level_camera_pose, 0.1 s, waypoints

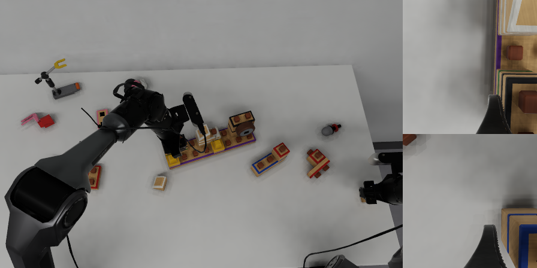R 442 802 223, -1 96 26, 100 0 5, 59. L -57 773 352, 24 97 8, 33 -1 -94, 50. Camera 853, 0 90 43, 100 -1 0
R611701306499596526600500505059 L486693338524597508533499406050

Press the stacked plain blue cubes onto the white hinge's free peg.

R610701305498597525600500506058 L485692338525597508533499406050
